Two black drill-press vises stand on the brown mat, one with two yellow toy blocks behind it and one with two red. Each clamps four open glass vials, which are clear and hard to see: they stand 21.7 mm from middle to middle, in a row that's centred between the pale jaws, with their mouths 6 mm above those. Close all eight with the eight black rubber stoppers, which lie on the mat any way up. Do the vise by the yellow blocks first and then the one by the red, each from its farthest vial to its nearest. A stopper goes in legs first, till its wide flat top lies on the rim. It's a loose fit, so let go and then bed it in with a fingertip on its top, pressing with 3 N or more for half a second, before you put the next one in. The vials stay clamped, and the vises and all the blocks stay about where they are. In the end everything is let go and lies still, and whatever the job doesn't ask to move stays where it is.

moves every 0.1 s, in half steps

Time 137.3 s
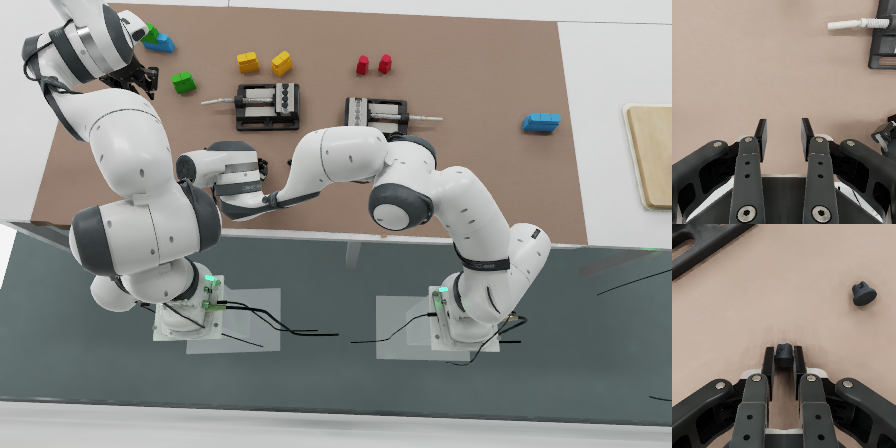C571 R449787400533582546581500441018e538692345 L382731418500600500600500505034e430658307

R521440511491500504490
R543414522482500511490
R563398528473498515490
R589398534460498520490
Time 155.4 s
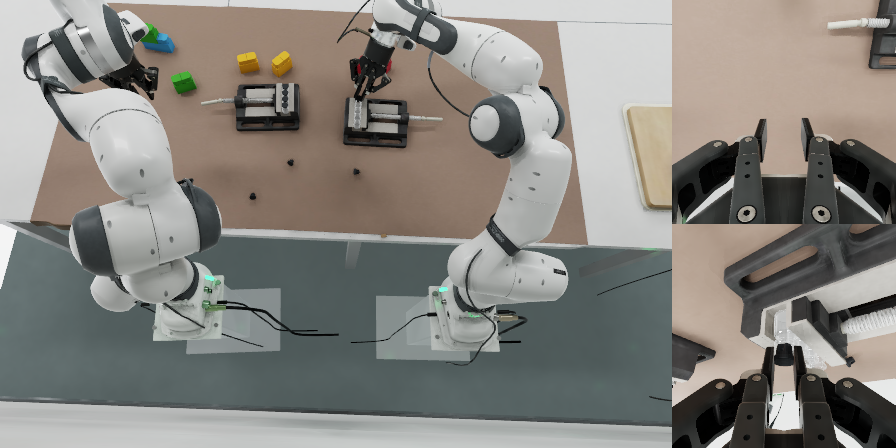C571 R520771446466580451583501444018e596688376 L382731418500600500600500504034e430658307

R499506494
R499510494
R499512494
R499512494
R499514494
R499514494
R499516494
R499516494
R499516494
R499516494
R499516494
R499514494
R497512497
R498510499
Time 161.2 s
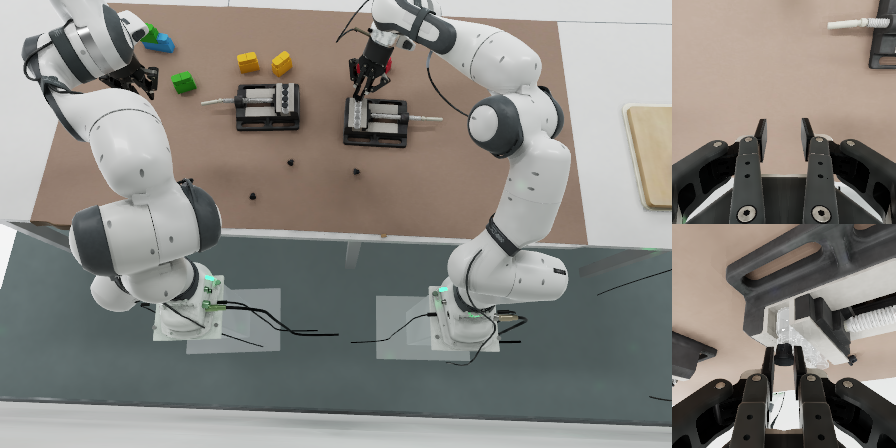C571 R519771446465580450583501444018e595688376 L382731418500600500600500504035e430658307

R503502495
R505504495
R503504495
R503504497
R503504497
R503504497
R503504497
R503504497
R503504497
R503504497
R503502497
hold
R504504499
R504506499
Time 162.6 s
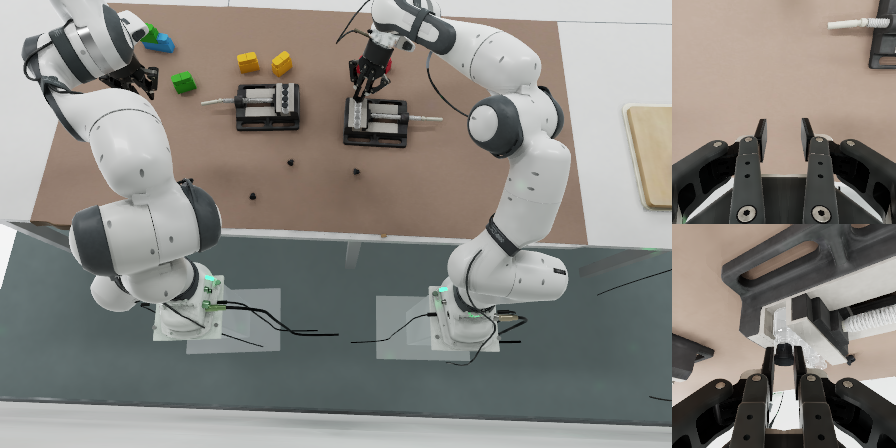C571 R520772445466579450583500444018e595688376 L382731418500600500600500504035e430658307

R504508499
R502508501
R500506502
R500508502
R500508502
R500510502
R500510502
R500510502
R500510502
R500510502
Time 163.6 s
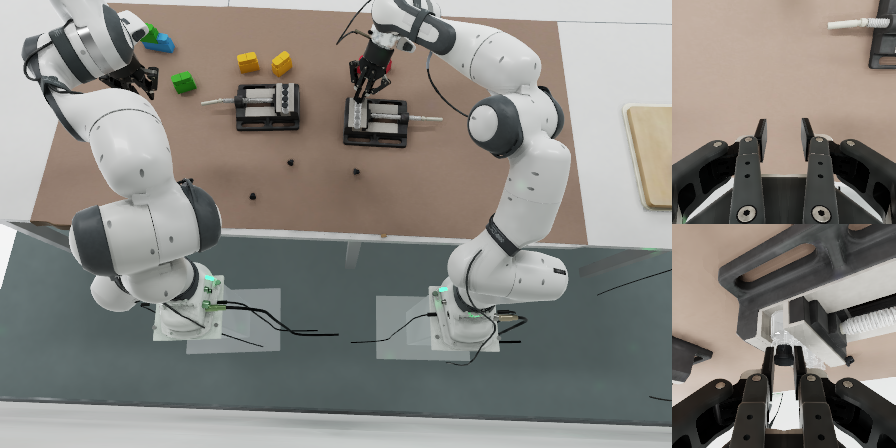C571 R520772445466579450583500444018e595688376 L382731418500600500600500504035e430658307

R500508502
R500508502
R499504502
R499504502
R499504502
R499504502
R499504502
R499504502
R499506502
R499508502
R499510502
R499510502
R499510502
R499510502
R499510502
R499510502
R499510502
R499510502
R499510502
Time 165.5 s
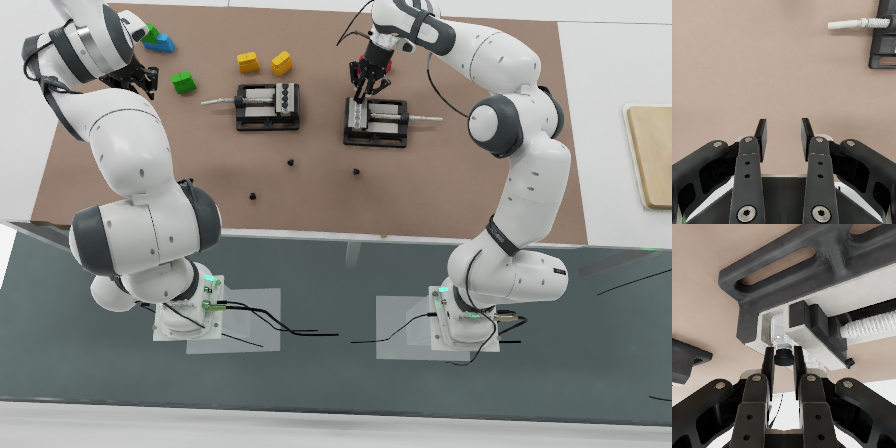C571 R520773445466579450583500444018e595688376 L382731418500600500600500504035e430658307

R499502502500500500514
R499494502500500500513
R499486502500500500513
R496478501
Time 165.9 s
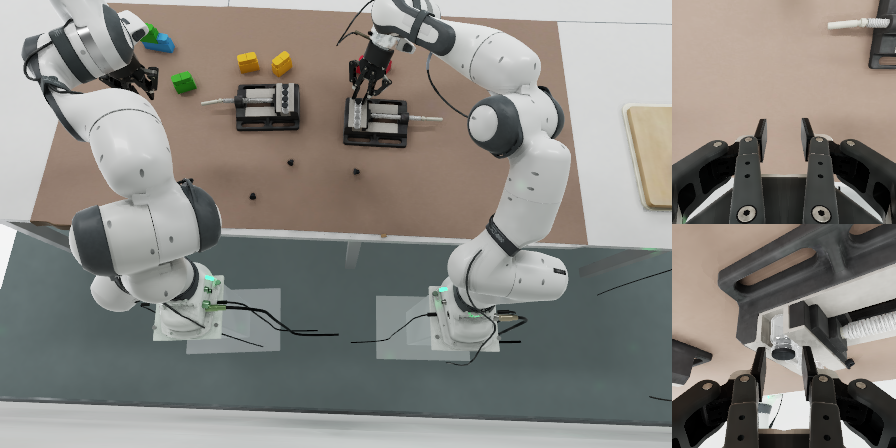C571 R520773445466580450583500444031e595688376 L382731418500600500600500504035e430658307

R494474500
R491470496
R491474496
R493480496
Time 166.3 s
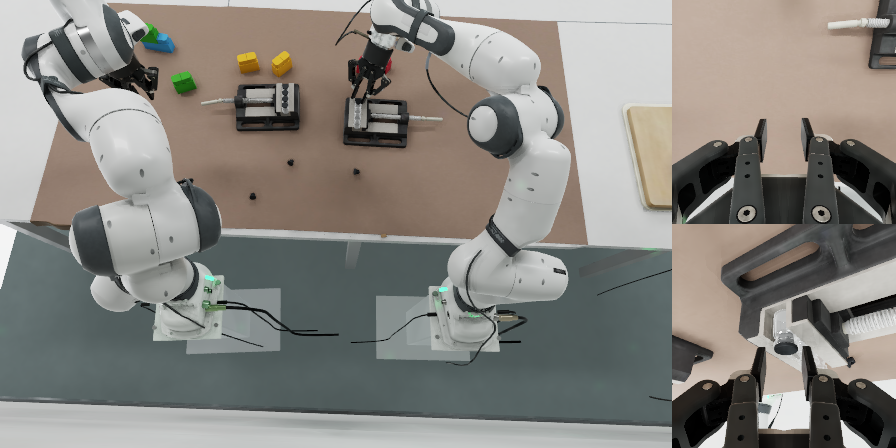C571 R519772445466580450583501444031e595687376 L382731418500600500600500504035e430658307

R495482497
R497484497
R498484499
R498484499
R498484499
R498484499
R498484499
R498484499
R498486499
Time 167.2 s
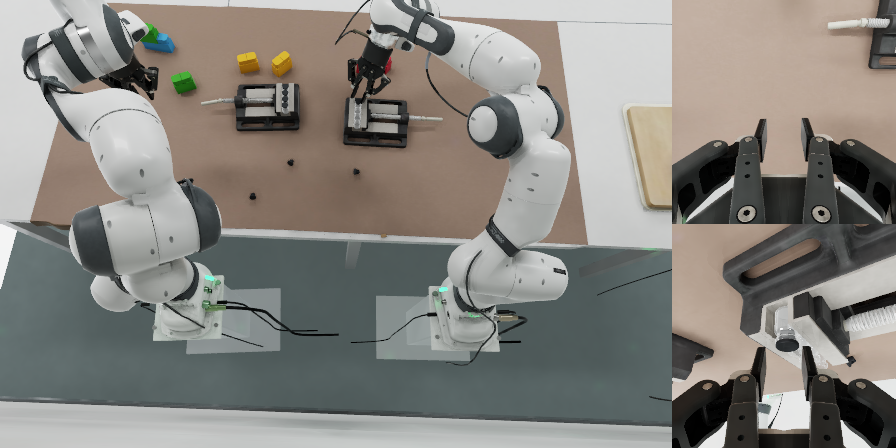C571 R519771445466580451583501445031e595687376 L382731418500600500600500504035e430658307

R497488497
R498492499
R498496499
hold
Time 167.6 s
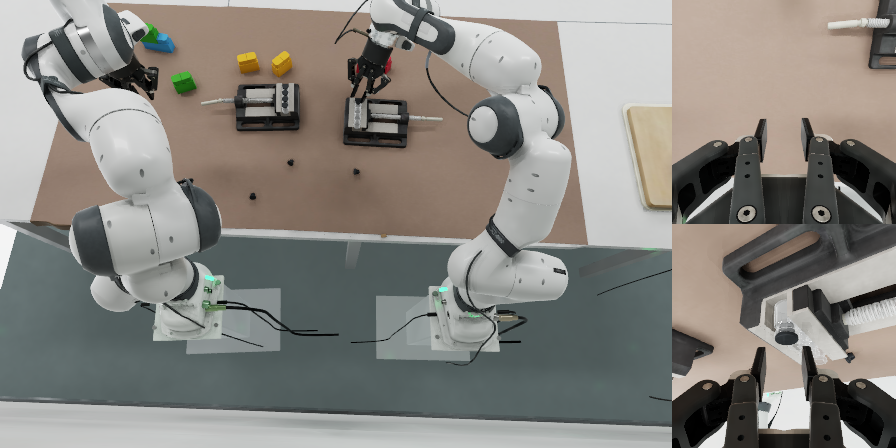C571 R519770445466580450583501445031e595686375 L382731418500600500600500504035e430658307

R498502500498502499473
R498506500498502499473
R498510500498502499475
R498514500498502500493
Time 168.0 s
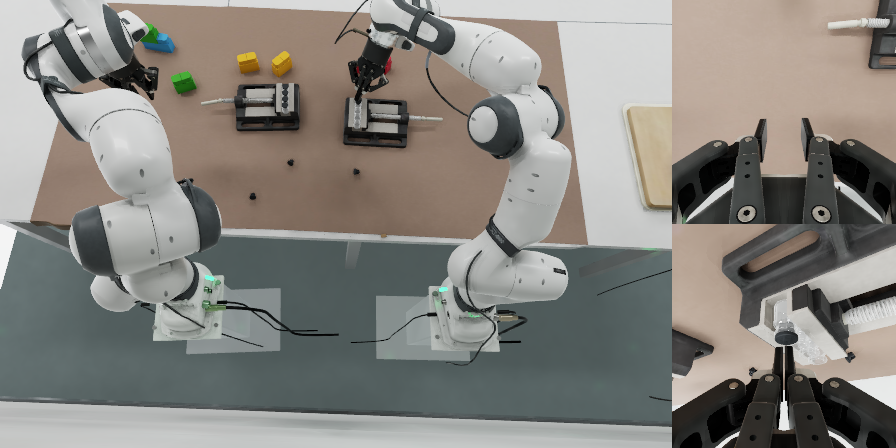C571 R519770444466580450583500444004e595686375 L382731418500600500600500504035e430658307

R498518500
R498522500
R499524502
R499526504
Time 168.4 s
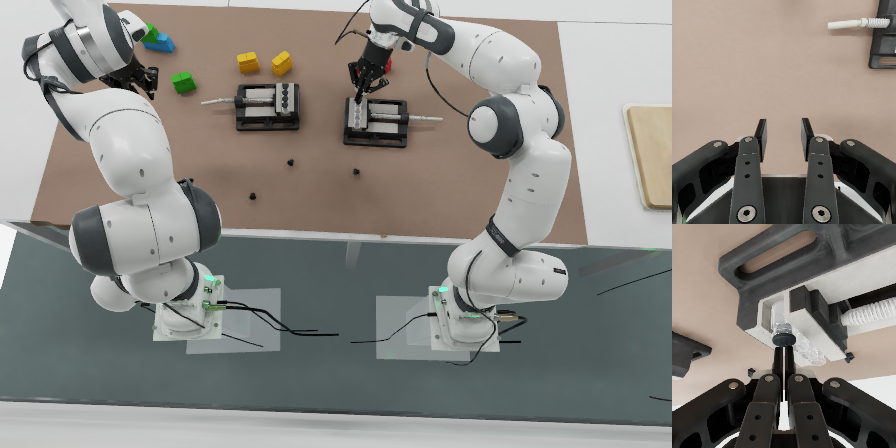C571 R519771444467580450583500444004e595686375 L382731418500600500600500504035e430658307

R497528505
R495530505
R494530508
R494532508
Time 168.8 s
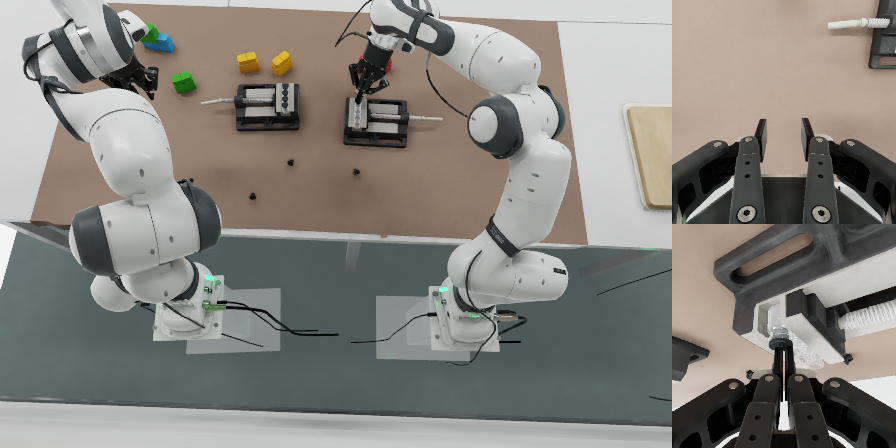C571 R520772444467580449583499444004e595686375 L382731418500600500600500504035e430658307

R494534508
R494538508
R494542508
R496544507
R496544507
R496544507
R496544507
R496544507
R496544507
R496544507
R496544507
R496544507
R496544507
R496544507
R496544507
R496544507
R496536507500502502530
R496526507500502502530
R496506507500500502529
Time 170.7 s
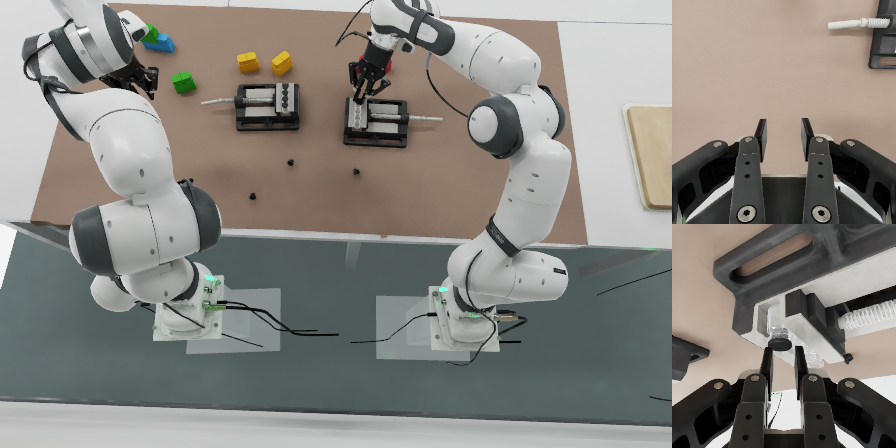C571 R520772443467579449583499444026e595686375 L382731418500600500600500504035e430658307

R494486508500500502515
R486470501506500500500
R478454493511498501500
R462456472521496501500
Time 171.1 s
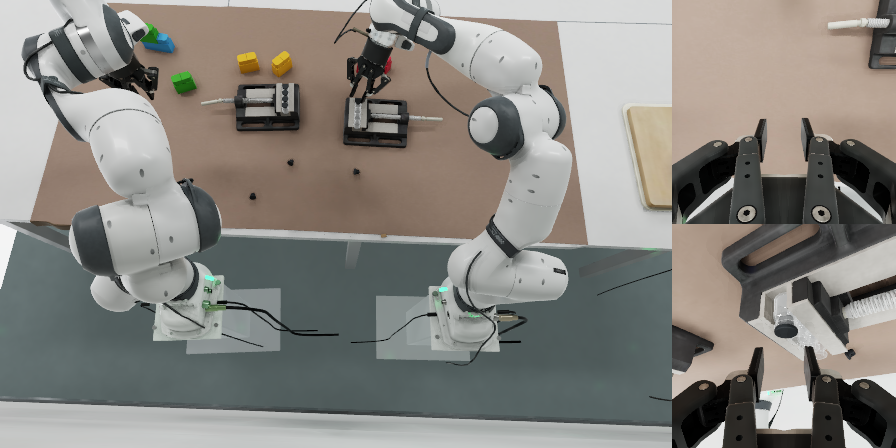C571 R518768444466580451583501444034e594684374 L382731418500600500600500504035e430658307

R450464455529492499500
R436484432538490497500
R429498415546486495500
R427506405552484495500
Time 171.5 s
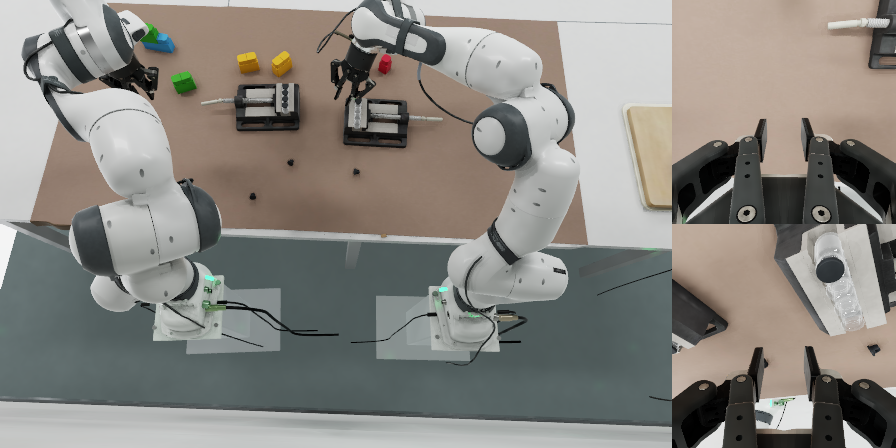C571 R505763436467588464585511448034e592673364 L382731418500600500600500504035e430658307

R430510402554482493500
R435508403556480492500
R438506408555478490500
R437504413557478488500
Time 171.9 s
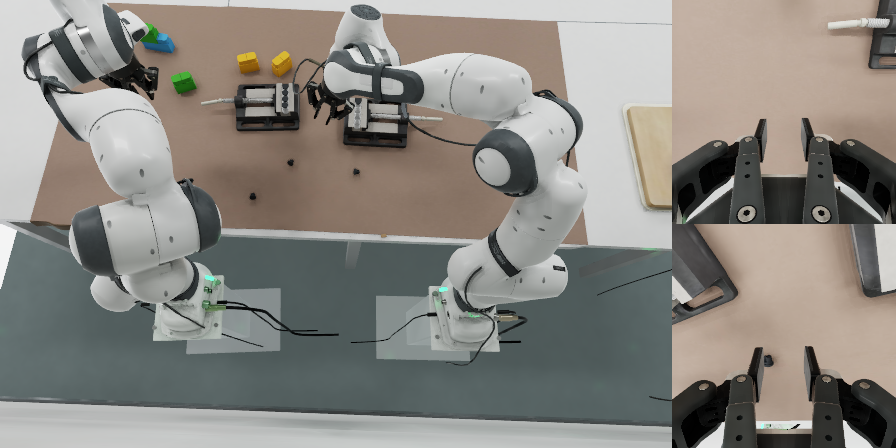C571 R492764422471594484589520459034e586662349 L382731418500600500600500504035e430658307

R437504419556478486500
R433502422558480485500
R427498423558480485500
R423496424556480486500
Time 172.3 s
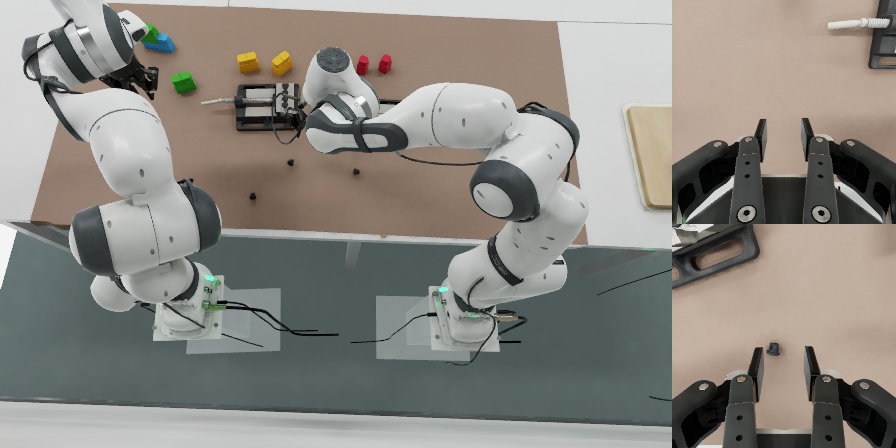C571 R480765408478597507594523474034e581657338 L382731418500600500600500504035e430658307

R419494423556480484500
R416492426554480485500
R412490429554480485500
R408496430552478487500
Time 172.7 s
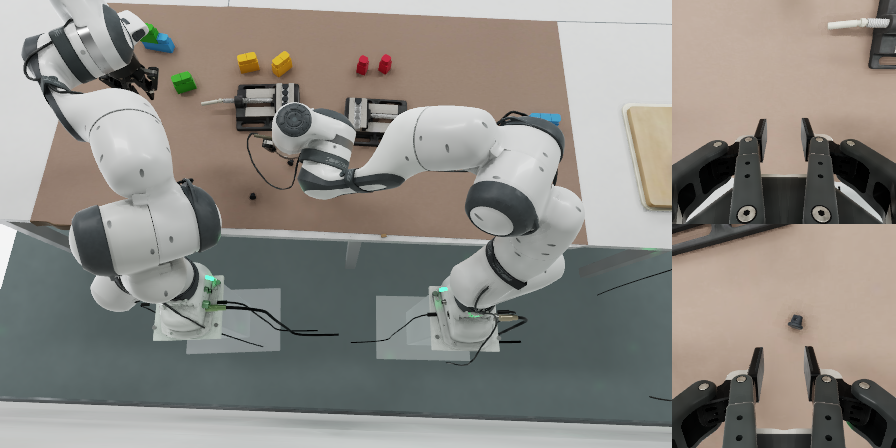C571 R468766395486594530597519488034e576656332 L382731418500600500600500504035e430658307

R406506431552480485500
R403524432549480484500
R390542433547480482500
R388558441541482484500
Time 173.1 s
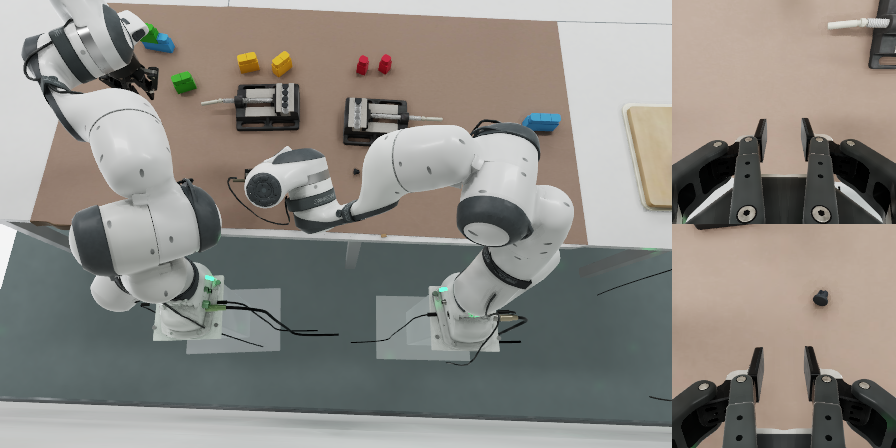C571 R459767382492585553600510500034e569659330 L382731418500600500600500504035e430658307

R389570451537484485500
R401568467530488488500
R410560479525490492500
R425544490517492496500
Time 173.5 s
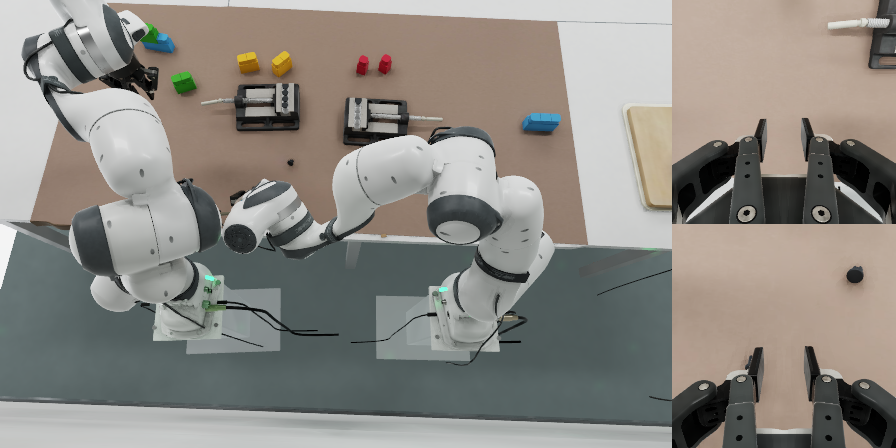C571 R450776374496577564600500506034e557666333 L382731418500600500600500504035e430658307

R437528497514492499500
R450516504511494501500
R459510508509496502500
R463506509507496504500
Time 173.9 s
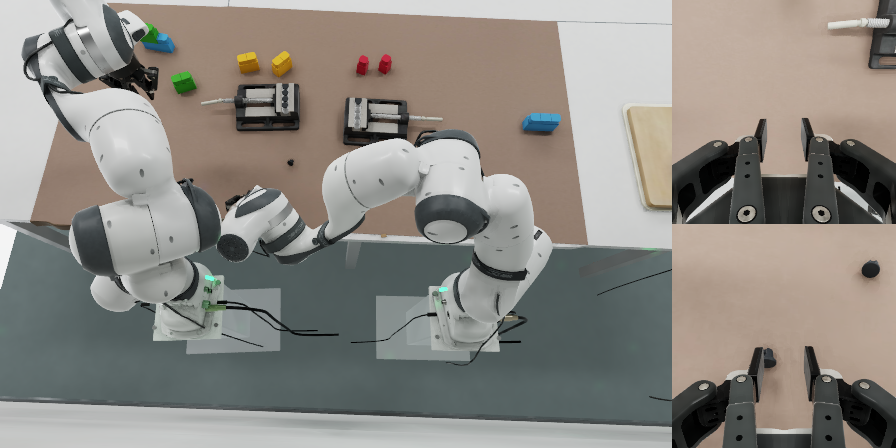C571 R447779373497575566600498507034e552669333 L382731418500600500600500504035e430658307

R465506509507496504500
R467506508507496504500
R467508506507496504500
R467508506505494505500
R466508504505494505500
R466508504505494503500
R466508504505494503500
R466508504505494503500
R466508504505494503500
R466508504505494503500
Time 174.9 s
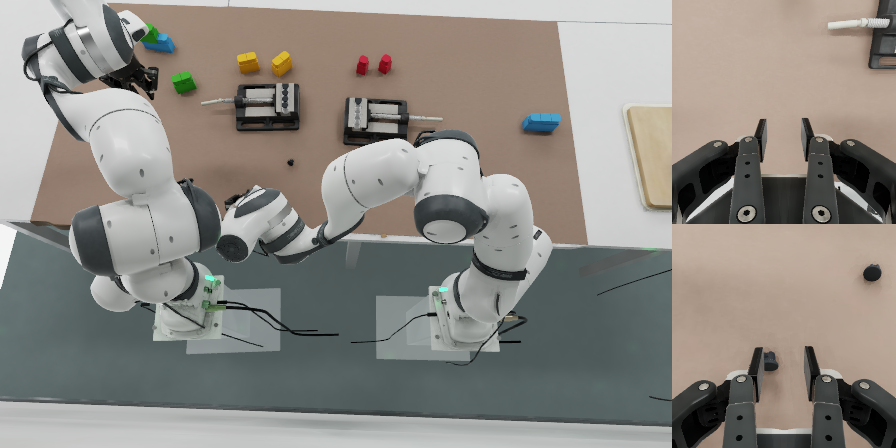C571 R446779374496574567600498508034e552669334 L382731418500600500600500504035e430658307

R470508503505496503500
R478508503
R488504503
R495498503
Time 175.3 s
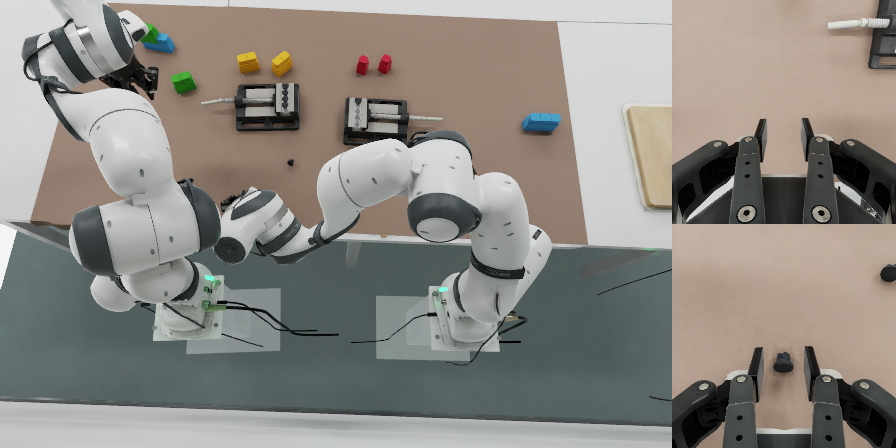C571 R443780374495574567600499509034e550672335 L382731418500600500600500504035e430658307

R499494502
R500494502
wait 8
R502506500
R504512499
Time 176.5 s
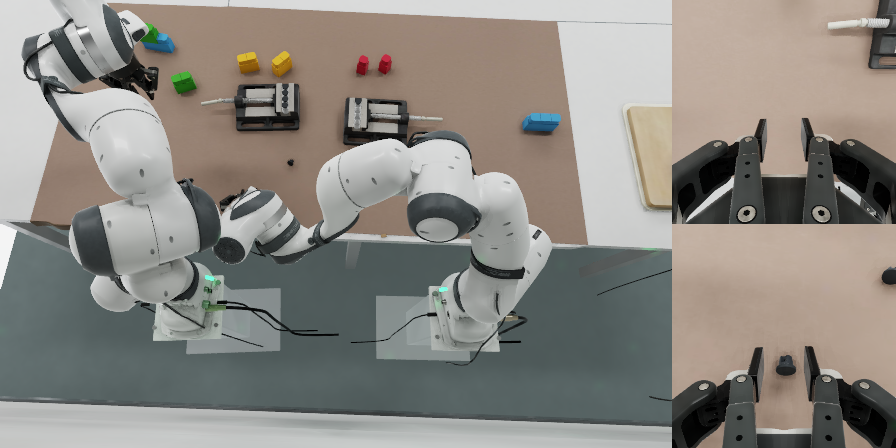C571 R443780374494573568600500509034e550672335 L382731418500600500600500504035e430658307

R504522499
R503530497
R503536497
R501536498
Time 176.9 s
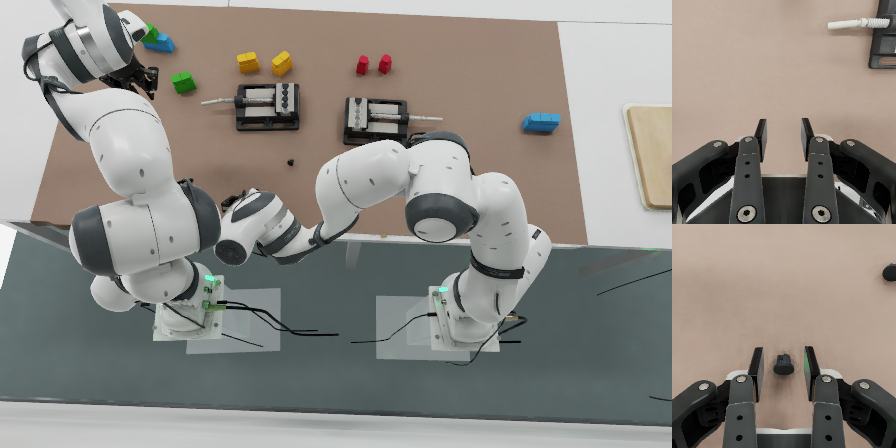C571 R443782374495573569600499509034e549672335 L382731418500600500600500504035e430658307

R500534498
R498528499
R497524497
R495520497
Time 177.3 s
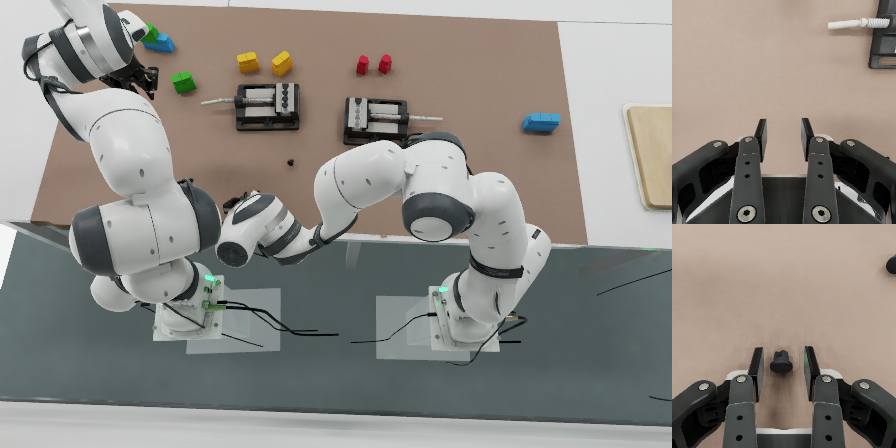C571 R444785374495572569600499508034e548674335 L382731418500600500600500504035e430658307

R495516497
R495514497
R496512499
R496512499
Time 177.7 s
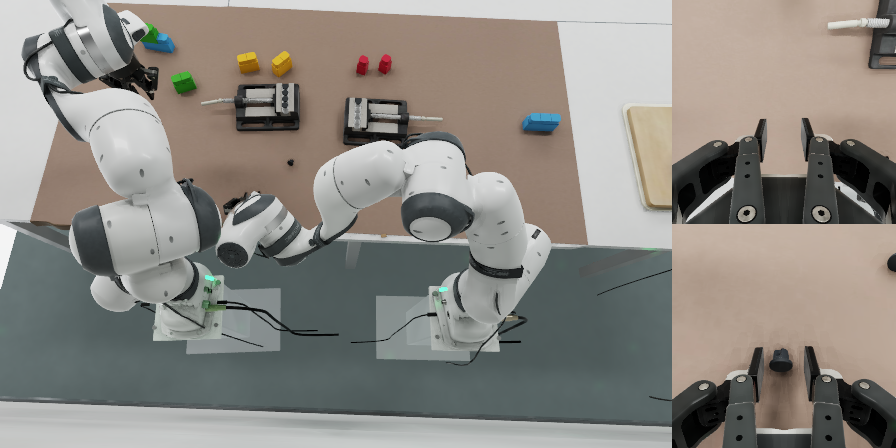C571 R444786374495572569600499508034e548674336 L382731418500600500600500504035e430658307

R496512499
R495510497
R493508498
R493506498
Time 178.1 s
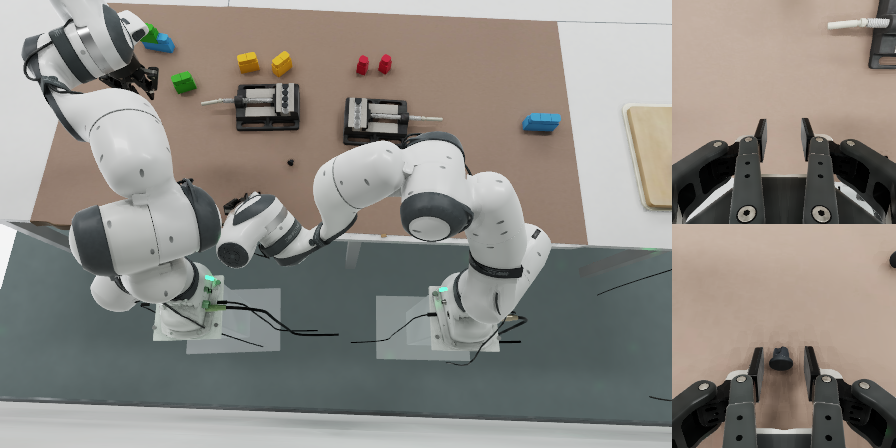C571 R444787374495573568600499509034e547674336 L382731418500600500600500504035e430658307

R496504499
R496502501
R496502501
R496502501
R496502501
R496502501
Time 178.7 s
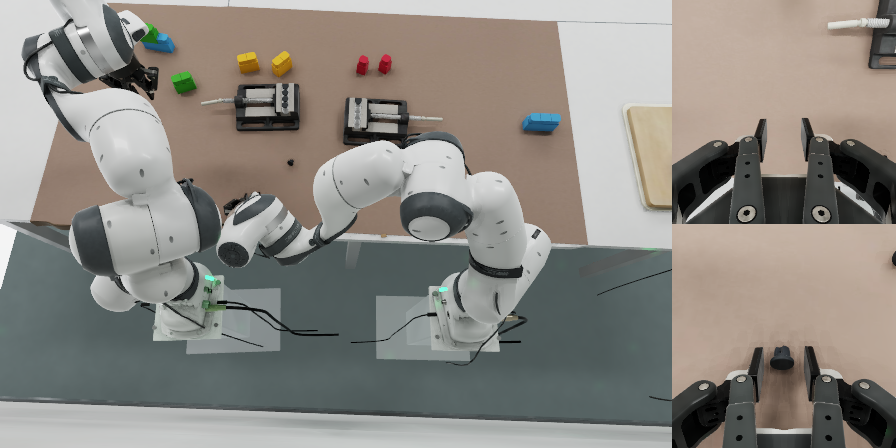C571 R443787374495573568600499509034e547674336 L382731418500600500600500504035e430658307

hold
hold
hold
hold
R498498500500500500466
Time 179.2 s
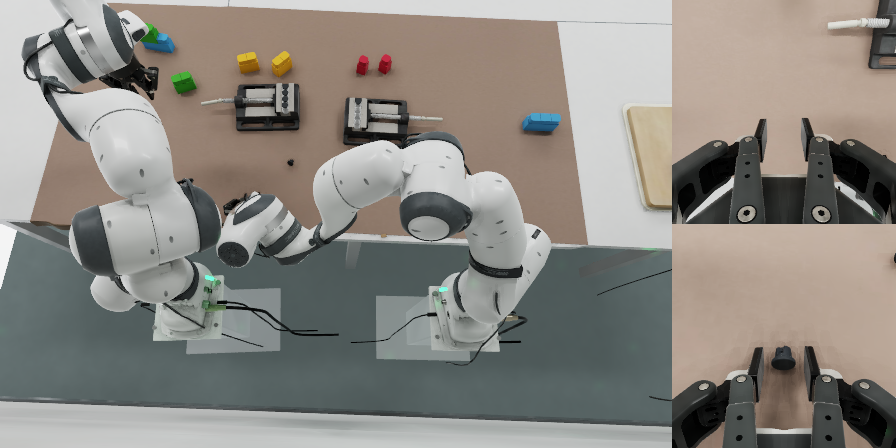C571 R443787374494573568600499509033e547674336 L382731418500600500600500504035e430658307

R498498500500500500466
R500500500500500500468
R500500500500500500483
R500500500500500500483
R500500500500500500483
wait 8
R502490500
R502482500
R510460508496500501490
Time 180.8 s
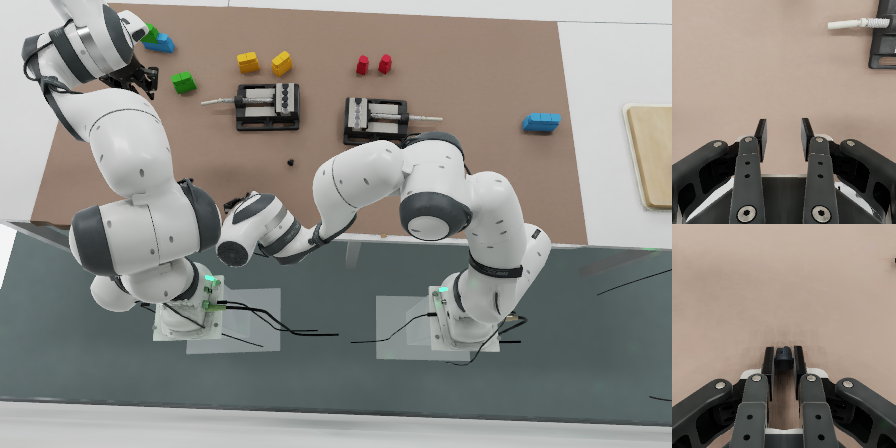C571 R443787374494573568600500509018e548674336 L382731418500600500600500504035e430658307

R520442514492500500490
R545416530481500499490
R570396542472502497490
R599390558462502497490
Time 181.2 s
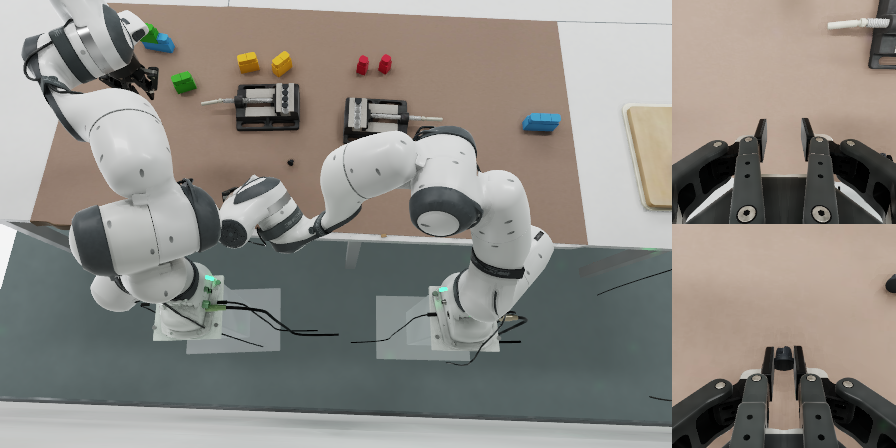C571 R444778380493578562600502508018e553670337 L382731418500600500600500504035e430658307

R622396567458502496490
R634416568454500497490
R638436565454500497490
R634458559454500497490
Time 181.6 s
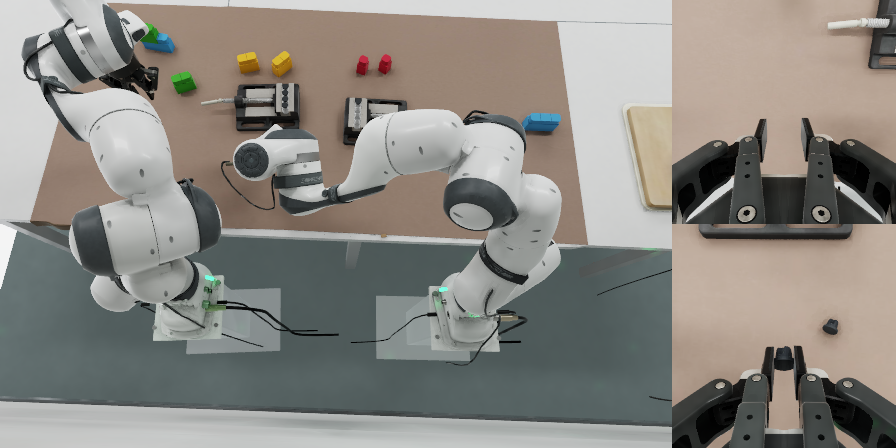C571 R459766395494590542600504505018e568661337 L382731418500600500600500504035e430658307

R629472556452502498490
R622484552452502498490
R616490553452502499490
R614496552450502498490
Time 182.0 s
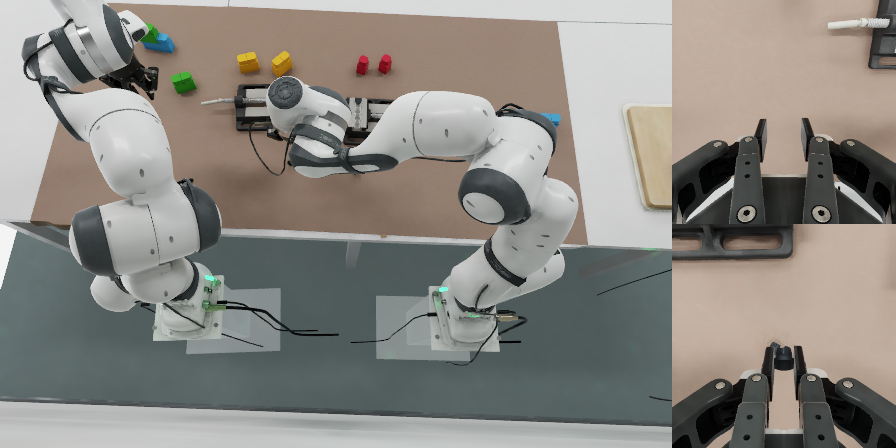C571 R476764408496598521600504502018e576659338 L382731418500600500600500504035e430658307

R610494551450500498490
R601490551448500499490
R591490551447500501490
R582496556443500504490
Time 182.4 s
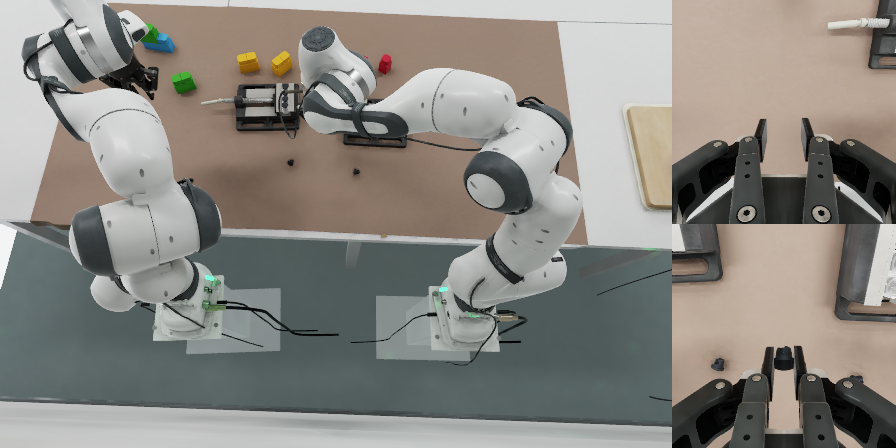C571 R495763419500600500600500498018e581660344 L382731418500600500600500504035e430658307

R577500559441500504490
R571506563440500507490
R567508564440500509490
R553514557445500510490
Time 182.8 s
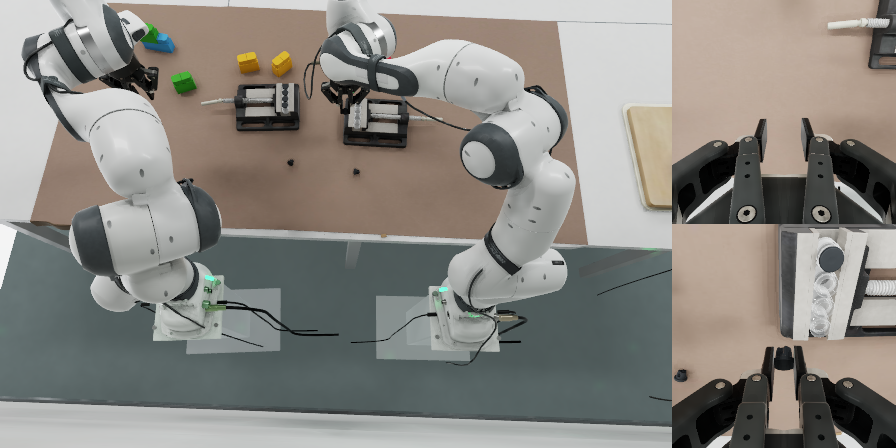C571 R512764432502597476600496495018e583669357 L382731418500600500600500504035e430658307

R543518549449500511490
R525518535455500511490
R512514524462498514490
R499504511470498514490
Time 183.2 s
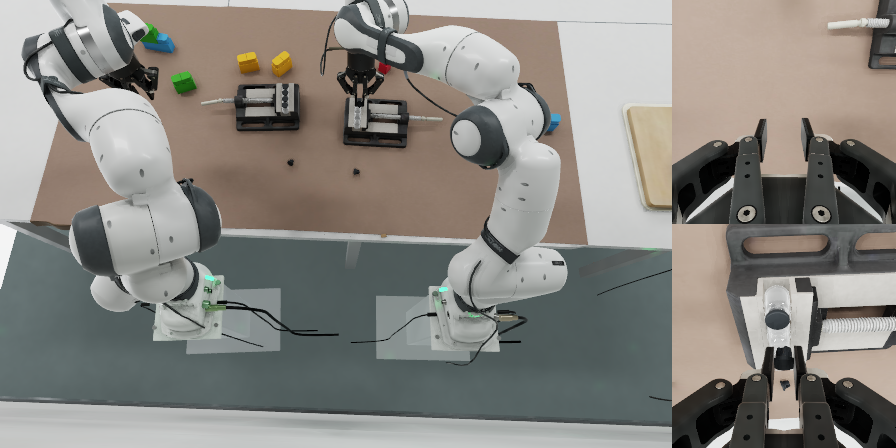C571 R521770440502591460600495493018e584681370 L382731418500600500600500504035e430658307

R490496502476496512490
R482490492484494512490
R478486485488494511490
R476484479490494511490
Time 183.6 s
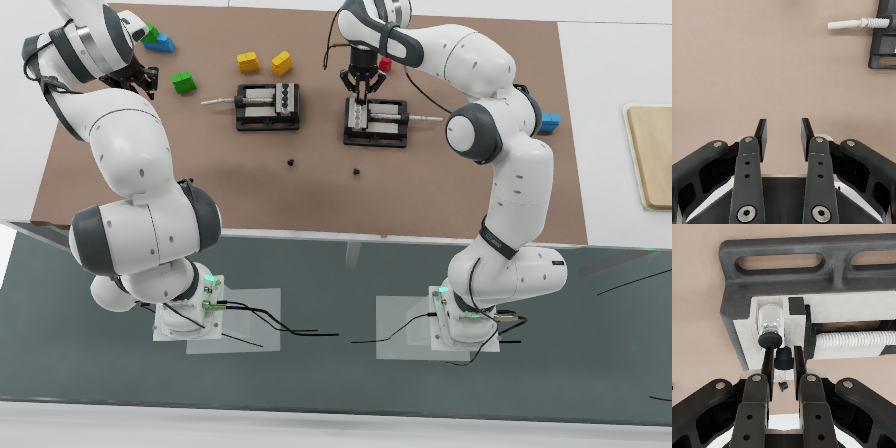C571 R522771443500590455600496493018e583687374 L382731418500600500600500504035e430658307

R478484479490494511490
R478486479490494511490
R478486479490494511490
R478486479490494511490
R478486479492494510490
R478484479492494510490
R483486482492496508490
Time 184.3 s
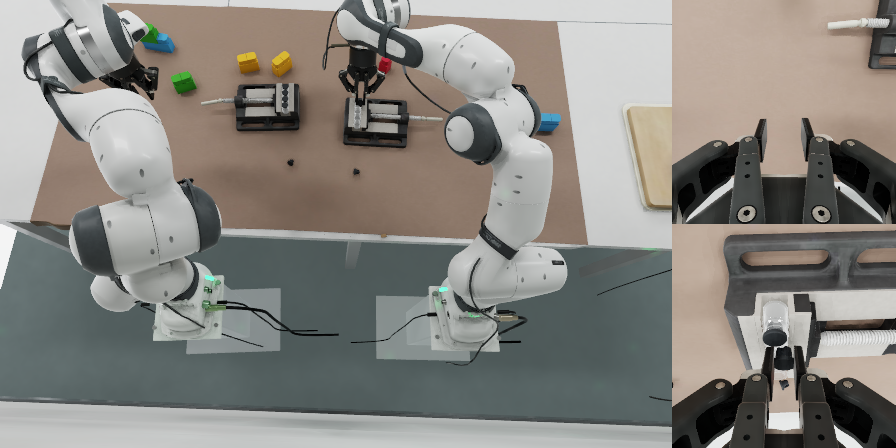C571 R521771442500589455600497494018e583687374 L382731418500600500600500504035e430658307

R485486483492496508490
R488486484492496508490
R486490485494498508490
R486494485494498508490
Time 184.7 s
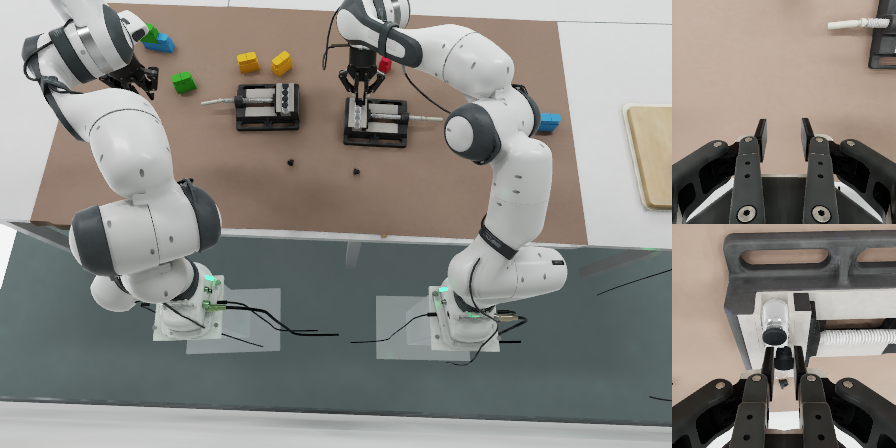C571 R522771442500589455600497494018e583687374 L382731418500600500600500504035e430658307

R486496485494498508490
R484498485494498508490
R484498485494498508490
R484496485494498508490
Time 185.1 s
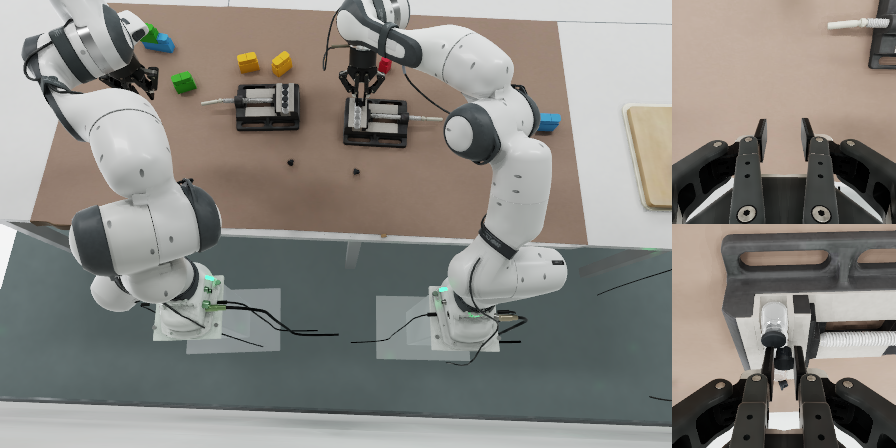C571 R522772442500589454600497494018e583687374 L382731418500600500600500504035e430658307

R484496485494498508490
R484494485494498508490
R484494485494498508490
R484494485494498508490
R484494485494498508490
R484494485494498508490
R486496487496498507490
R492496492
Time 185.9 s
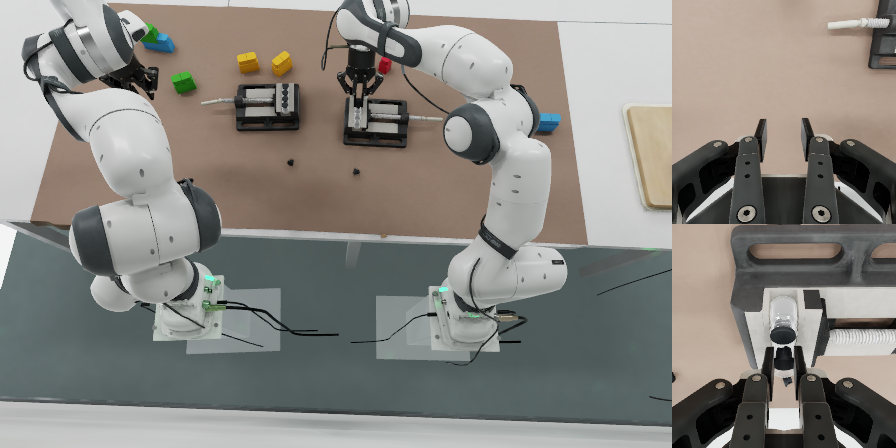C571 R520772440498588452600499495018e583688374 L382731418500600500600500504035e430658307

R497496495
R501496498
R501496498
R501496498
R501496498
R501496498
R501496498
R501496498
R501496498
R504496499
R504496499
R504496499
R504496499
R504496499
R504496499
R504496499
R504496499
R501496498
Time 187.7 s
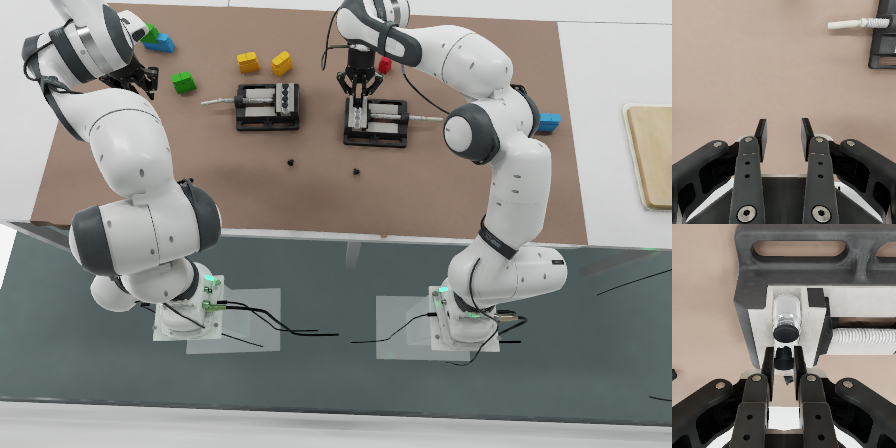C571 R519772440497588452600500495018e583687374 L382731418500600500600500504035e430658307

R501498498
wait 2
R501500496
R501502496
R501506496
R501508496
R501510496
R501510498
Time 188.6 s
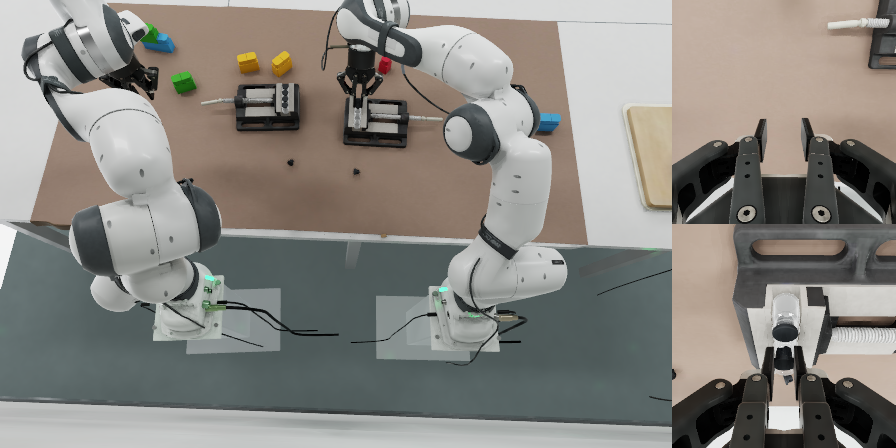C571 R520772440498588452600500495018e583687374 L382731418500600500600500504035e430658307

R501510498
R500510500
R500510500
R500510500
R499508502
R499508502
R499508502
R499508502
R499508502
R499508502
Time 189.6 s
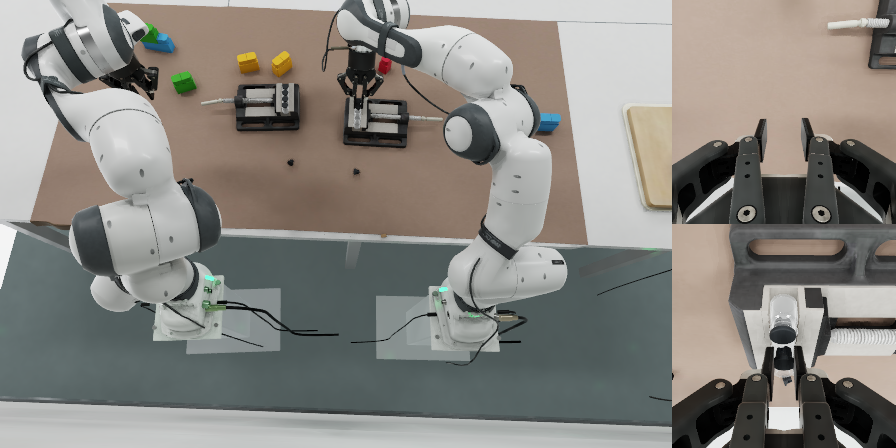C571 R520773440498587452600500495018e583687374 L382731418500600500600500504035e430658307

R499506502
R498506500
R498504500
hold
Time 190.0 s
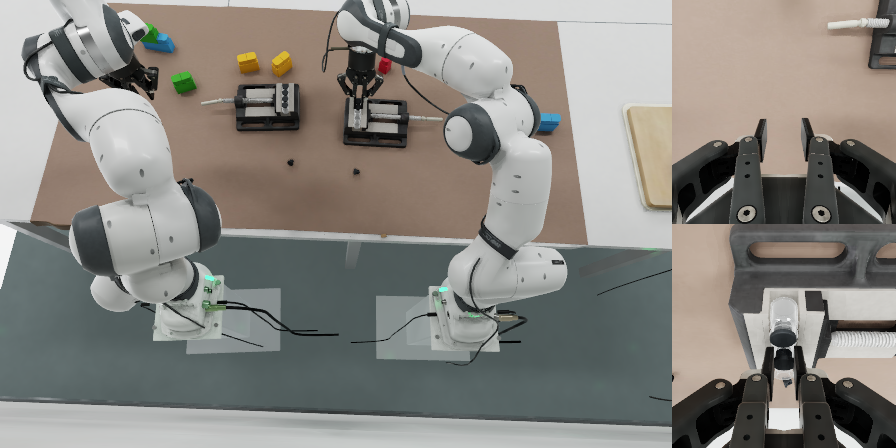C571 R520773440498588452600500495018e583687374 L382731418500600500600500504035e430658307

R498498500500500500514
R498492500500500500513
R498486499500500500513
R498478499
